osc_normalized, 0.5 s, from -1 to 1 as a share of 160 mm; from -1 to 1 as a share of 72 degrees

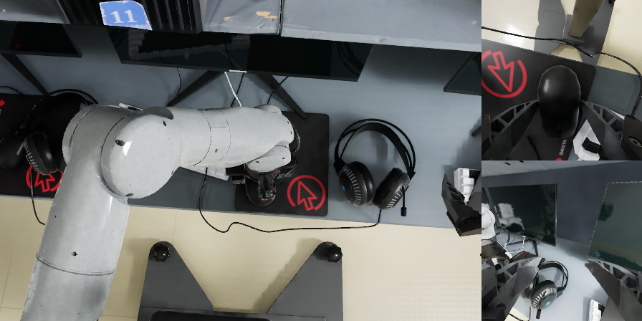R 352 -409 265, 89 37 -28, 39 -92 2, 79. L 389 -46 30, 0 0 -100, -22 97 0, 67. Camera 88 -27 1052, 31 3 -95, 8 -100 0

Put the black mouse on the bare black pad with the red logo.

[0.000, 0.000, 0.000, 0.000, 0.000, 0.000, -1.00, 0.000, -0.004, -0.057, -0.002, 0.000, -0.002, -0.31]
